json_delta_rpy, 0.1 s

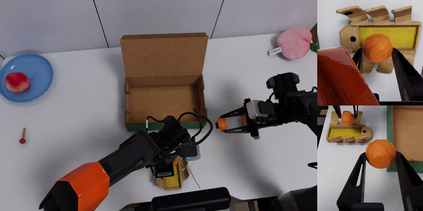R 253 -160 161, 1 91 -42, 100 -2 0, 37. L 180 3 83, -1 -28 -96, -100 2 0, 37. Camera 74 50 870, 34 -4 -94, -11 -99 0

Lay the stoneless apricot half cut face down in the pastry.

{"right": {"grip": 0.28}, "left": {"position": {"x": -0.3, "y": -0.6, "z": -1.1}, "rotation": {"roll": 0.4, "pitch": 0.0, "yaw": 0.1}, "grip": 0.29}}
